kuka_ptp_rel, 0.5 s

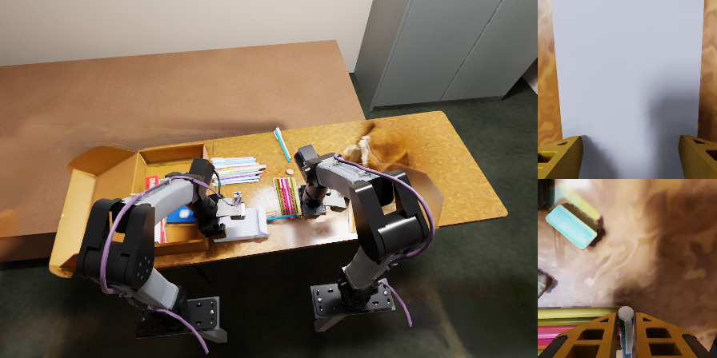R joints 15 93 52 -48 -4 105, 251 -153 41, 0 7 -100, -100 0 0, 8. L joints -16 93 49 -42 18 73, 245 105 41, -1 -31 -95, -100 1 1, 60. Camera -128 -14 854, 53 -3 -85, -10 -99 -2

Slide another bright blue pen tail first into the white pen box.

R: PTP_REL {A1 -0.07, A2 -0.02, A3 -0.03, A4 0.03, A5 -0.04, A6 -0.08}
R: GRIP(2.3)
L: PTP_REL {A1 -0.01, A2 0.12, A3 0.13, A4 -0.01, A5 0.00, A6 -0.01}
L: GRIP(60.4)
